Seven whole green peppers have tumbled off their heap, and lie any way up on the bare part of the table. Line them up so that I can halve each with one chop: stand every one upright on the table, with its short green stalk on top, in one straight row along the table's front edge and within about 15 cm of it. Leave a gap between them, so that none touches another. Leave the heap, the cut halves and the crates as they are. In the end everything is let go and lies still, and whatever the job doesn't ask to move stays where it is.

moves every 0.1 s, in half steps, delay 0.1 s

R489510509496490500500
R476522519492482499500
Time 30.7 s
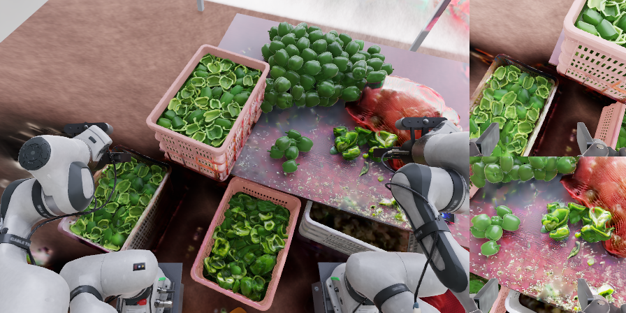C561 R619697360499587549600501500089e606649209 L398701358502589545600497501088e418648210

R449548542482458498500
R425570563473440497500
R404590588465420492500
R390604608460408489500
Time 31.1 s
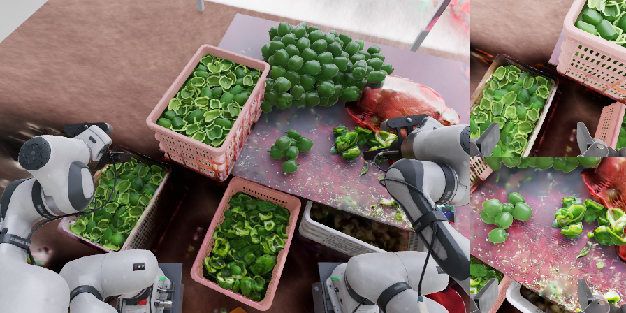C561 R610705364491592539597499525089e613640221 L398701358502589545600497501088e418648210

R385612620457402481500
R385618630459400477500
R387620634462400468495
R387622636466400466495
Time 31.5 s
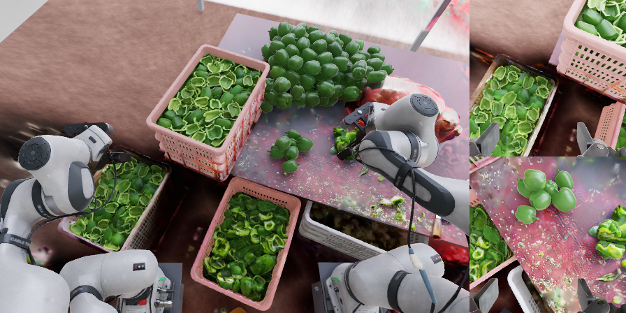C561 R591722377487598515573499569087e616626253 L398701358502589545600497501088e418648210

R387622636471398461500
R387622634475398459500
R387620630480398454500
R386618628484398452500
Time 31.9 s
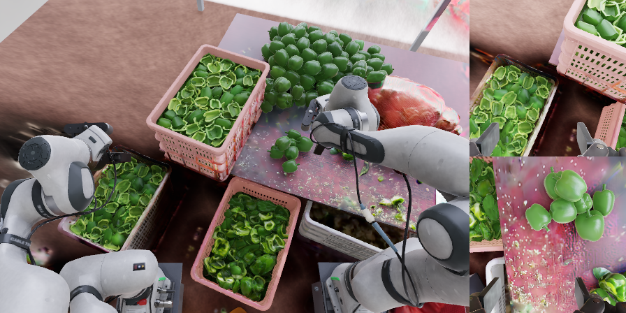C561 R576738392501600502536498593084e603623284 L398701358502589545600497501088e418648210

R392612624490402451500
R397606619497406454500
R415586603500422462500
R432568591502434470500
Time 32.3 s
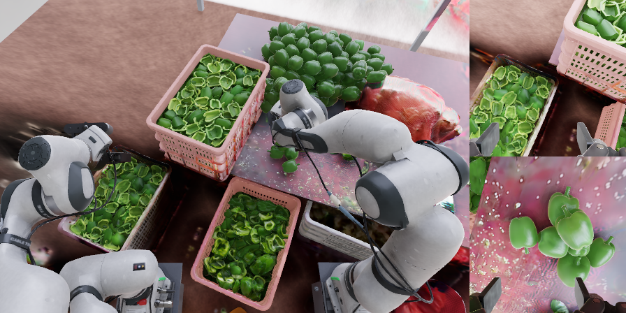C561 R559755406523597504487499599084e584632306 L398701358502589545600497501088e418648210

R458540569504456479500
R478520551503472488500
R490504535503484494500
R497494525502490498500
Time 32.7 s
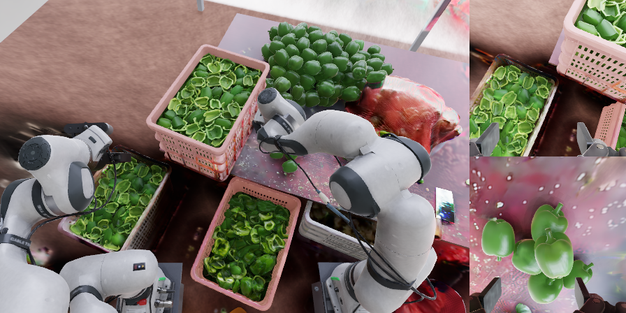C561 R551764415532594511465501594084e576640314 L398701358502589545600497501088e418648210

R500492518502494498500
R500494514
R501496512
R501496510
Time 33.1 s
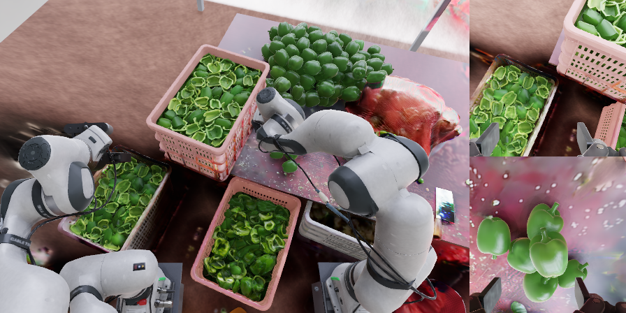C561 R551763416532594512464500593084e575640314 L398701358502589545600497501088e418648210

R503498508
R503498506
R502500504
hold
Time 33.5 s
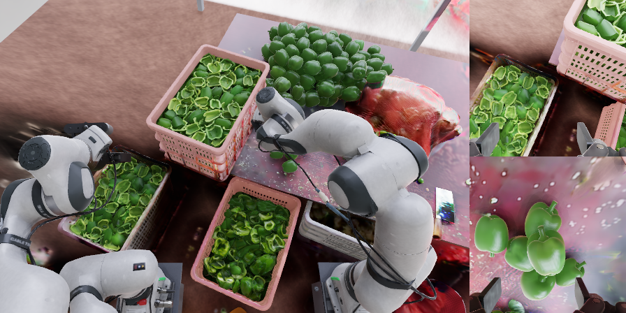C561 R551763417532594513462500593084e575641314 L398701358502589545600497501088e418648210

hold
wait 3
R498514498
R498528500
R498554502502500498500
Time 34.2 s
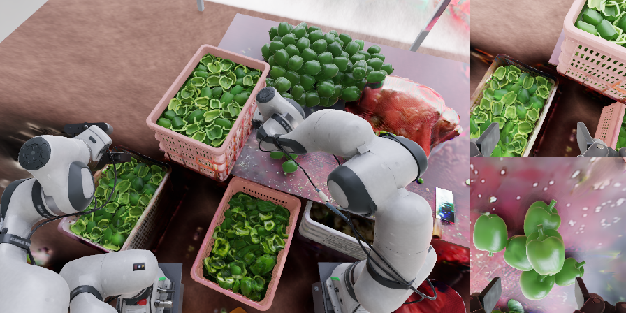C561 R551763417533594513462501593084e575641315 L398701358502589545600497501088e418648210

R497576508
R497590510
R499594510506504499500
R499578510506504499500
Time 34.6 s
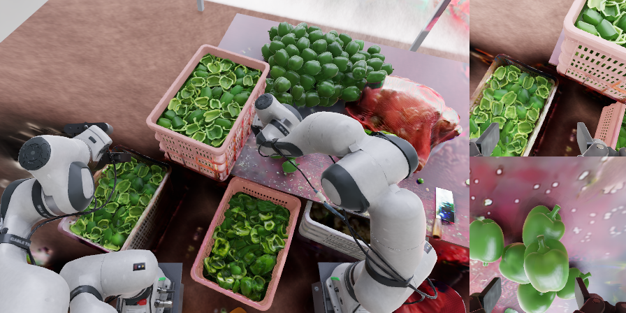C561 R552773417534593512461502592084e573645318 L398701358502589545600497501088e418648210

R499560510506504501500
R497534510504504502500
R495514511504504504500
R495502511504504504500
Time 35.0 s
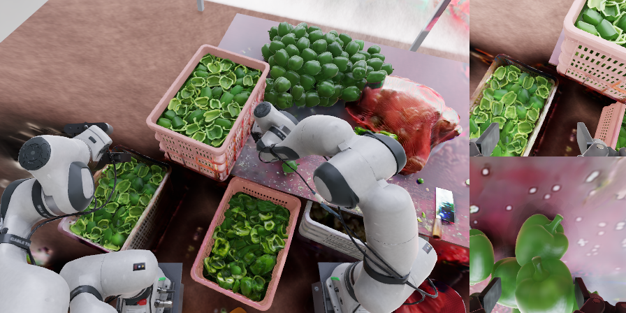C561 R552782417535593512461503592084e570650322 L398701358502589545600497501088e418648210

R495500507504504504500
R495500505504504504500
R494502503504504504500
R496502500504504502460
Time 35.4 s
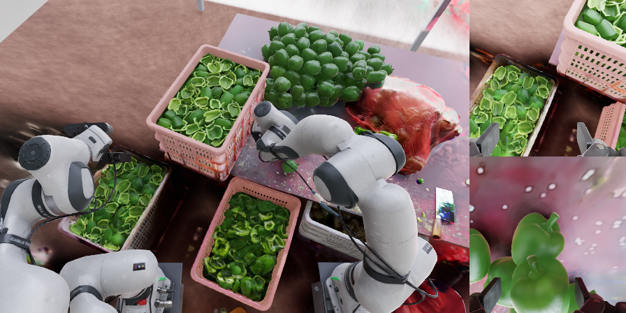C561 R552782418535593513462501592084e570650322 L398701358502589545600497501088e418648210

R498504498502502502460
R500504498502500500460
R500504498500500500460
R502502496500500500460
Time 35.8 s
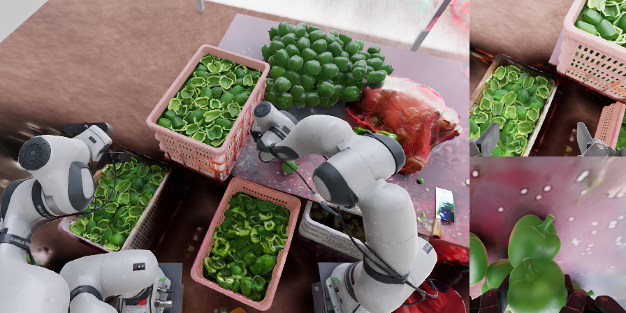C561 R552782419534593514463500593059e570650322 L398701358502589545600497501088e418648210

R502502496500500500460
R502488496500500500460
R502472496500500500460
R507442489496504504490
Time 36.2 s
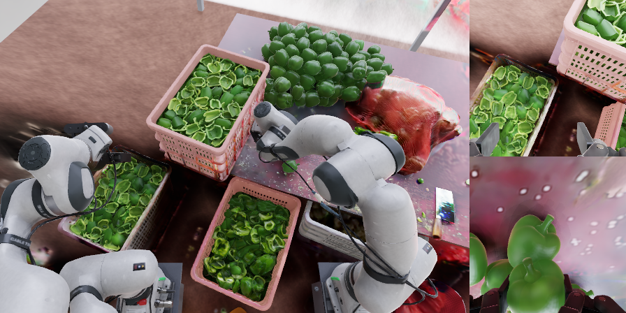C561 R552782419534593514463500593057e570650322 L398701358502589545600497501088e418648210

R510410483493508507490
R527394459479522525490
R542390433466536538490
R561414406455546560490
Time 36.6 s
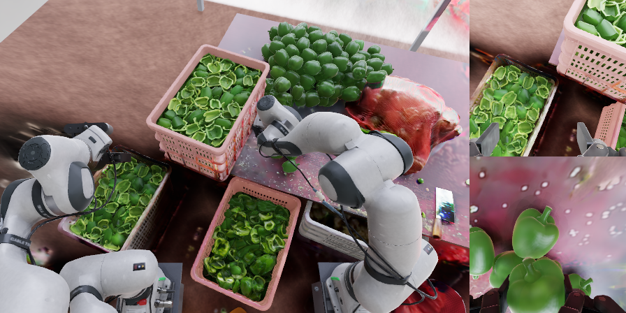C561 R553775418530595509470501595057e575646321 L398701358502589545600497501088e418648210

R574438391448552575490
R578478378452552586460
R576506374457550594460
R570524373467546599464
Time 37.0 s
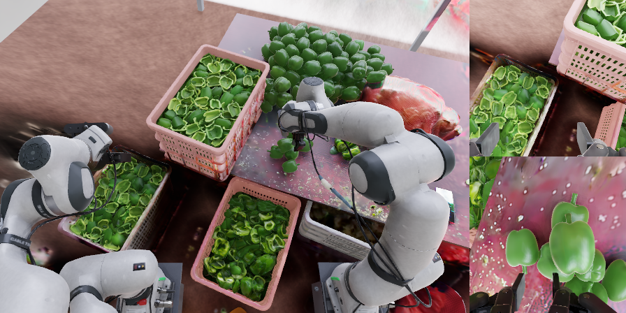C561 R565769405493598482495518598030e590639318 L398701358502589545600497501088e418648210

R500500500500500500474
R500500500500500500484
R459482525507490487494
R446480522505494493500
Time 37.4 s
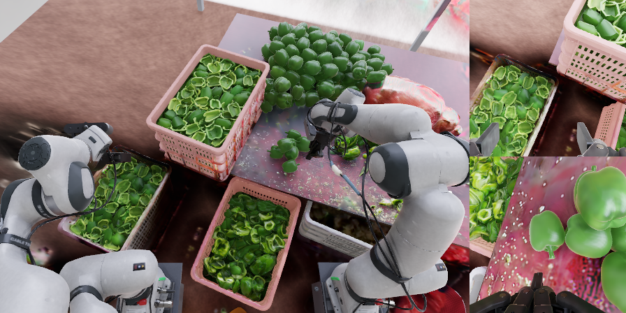C561 R575774396470592476503527596000e599637319 L398701358502589545600497501088e418648210

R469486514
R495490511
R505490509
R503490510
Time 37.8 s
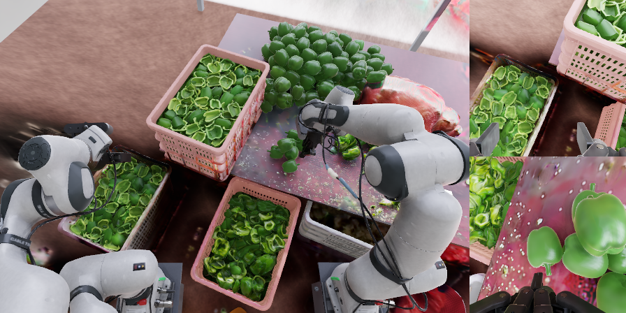C561 R570772398473593476502525597000e597637318 L398701358502589545600497501088e418648210

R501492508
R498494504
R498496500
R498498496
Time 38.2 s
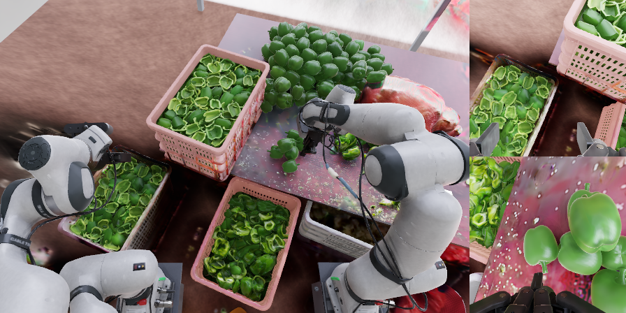C561 R570772399473594478503524597000e597637318 L398701358502589545600497501088e418648210

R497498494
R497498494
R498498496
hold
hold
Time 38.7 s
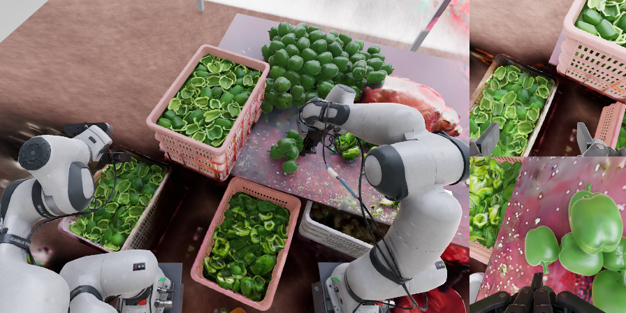C561 R570771399473593477502525597000e597637318 L398701358502589545600497501088e418648210

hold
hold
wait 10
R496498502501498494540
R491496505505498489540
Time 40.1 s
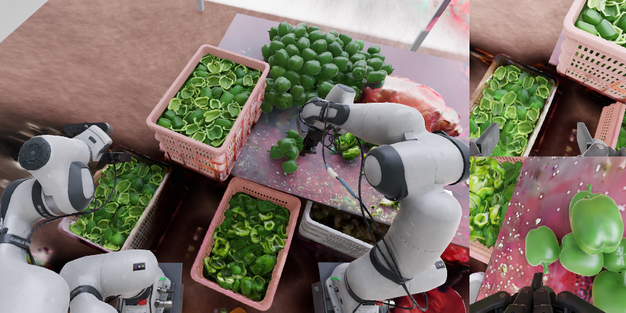C561 R570771399473593477502525597002e596637318 L398701358502589545600497501088e418648210

R474490517515494470540
R457482529523492453540
R434470542538484433540
R415462550549478422540
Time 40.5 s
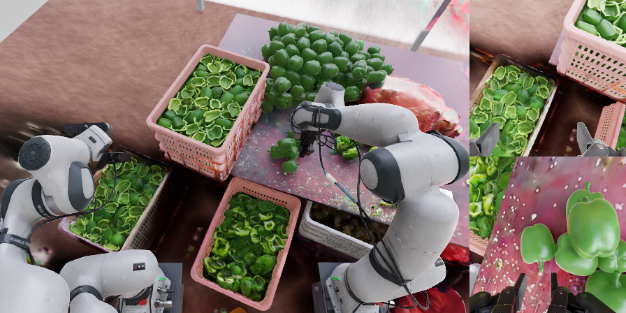C561 R567770402494598482499518598041e591637316 L398701358502589545600497501088e418648210

R408458555557472421540
R408458557559468422532
R424466555555470435523
R440476553546472446513
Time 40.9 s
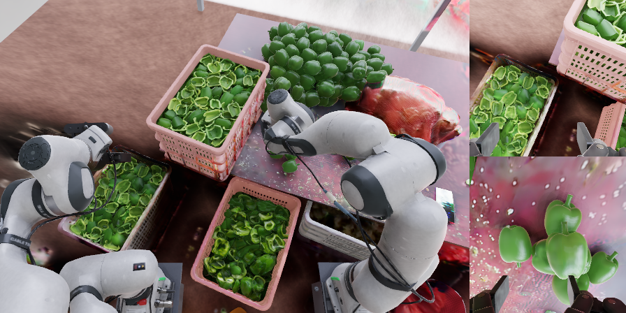C561 R553762408535593513482493598079e579637311 L398701358502589545600497501088e418648210

R465490544532482462500
R480498537521490475500
R493502527513496488500
R496504521507500495500
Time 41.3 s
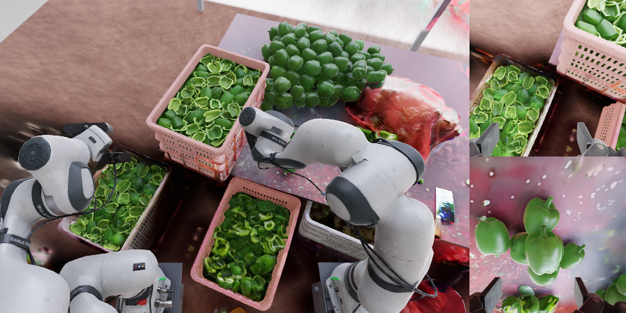C561 R548760412547584527472485595083e572639309 L398701358502589545600497501088e418648210

R497504512506500497500
R495506507
R492506503
R490508501
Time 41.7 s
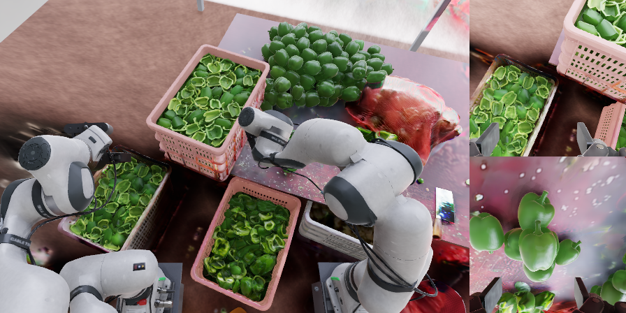C561 R549760414548583529471484594083e571640310 L398701358502589545600497501088e418648210

R490508501
R492506501
R494504503
R496502502
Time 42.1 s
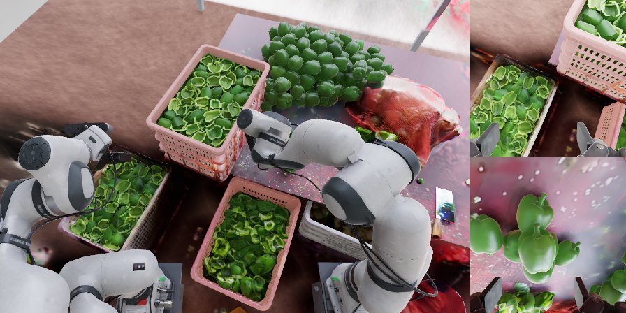C561 R548761414549582530471483594083e570640310 L398701358502589545600497501088e418648210

hold
hold
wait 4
R506510501494504501500
R512518503490506501500
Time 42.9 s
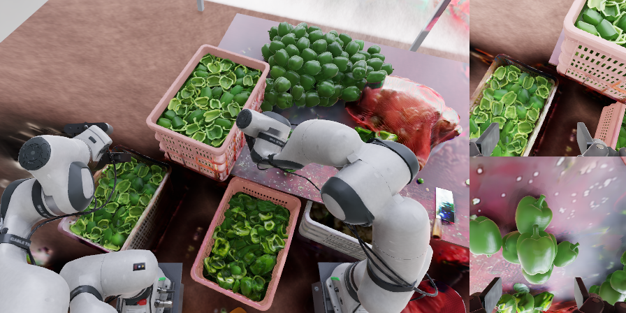C561 R548761414549582530471483594083e570641310 L398701358502589545600497501088e418648210

R521544506482508500500
R527570505474512499500
R523588507474510499500
R519598510478508499500
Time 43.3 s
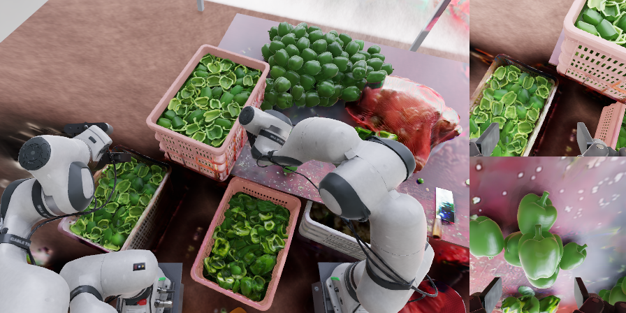C561 R551766415550584523475488596083e569644314 L398701358502589545600497501088e418648210

R509588507484504498500
R502576504488500499500
R494550503492498501500
R490530503494498503500
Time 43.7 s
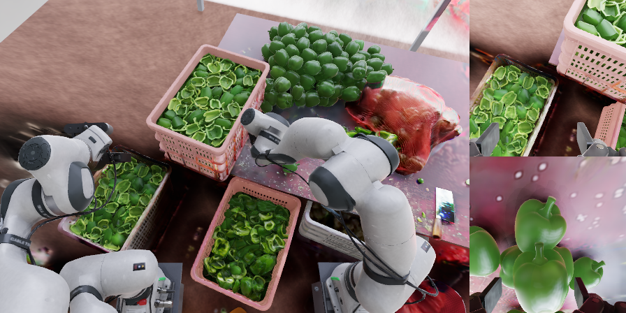C561 R555779415552584516478495597083e567651321 L398701358502589545600497501088e418648210

R490514503496498504500
R492506503496500504500
R492504501496500504500
R494504499496500504500
